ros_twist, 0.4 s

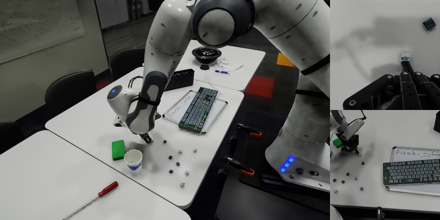R 554 63 18, -16 -30 -94, -88 47 0, 2. Camera 154 567 689, 41 -68 -60, -87 -50 -2

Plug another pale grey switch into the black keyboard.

twist: {linear: {x: -0.022, y: -0.035, z: 0.138}, angular: {x: 0.28, y: 0.01, z: 0.11}}
gripper: {position: 0.000}
